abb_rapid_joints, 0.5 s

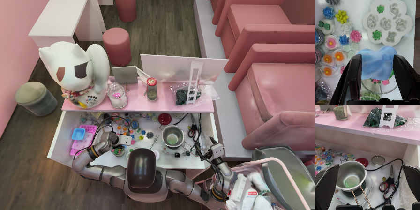R joints 38 -63 -107 -22 81 74 50, 166 -275 331, 88 38 -27, 40 -92 -1, 82. L joints -60 94 -33 -43 -34 51 -77, 200 149 155, 8 -32 -94, -99 7 -11, 35. Camera -102 -50 1135, 51 1 -86, 2 -100 1
T_ROB_R: MoveAbsJ [38.0,-63.1,-107.1,-22.4,81.4,73.7,50.4], vmax, fine, tool0;
T_ROB_R: g_MoveTo 81.8;
T_ROB_L: MoveAbsJ [-60.4,94.0,-32.7,-42.7,-34.1,51.1,-77.1], vmax, fine, tool0;
T_ROB_L: g_MoveTo 35.1;

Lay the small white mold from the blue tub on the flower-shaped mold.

T_ROB_L: MoveAbsJ [-54.9,75.7,-49.2,-40.6,-10.8,22.3,-79.0], vmax, fine, tool0;
T_ROB_L: g_MoveTo 0.0;
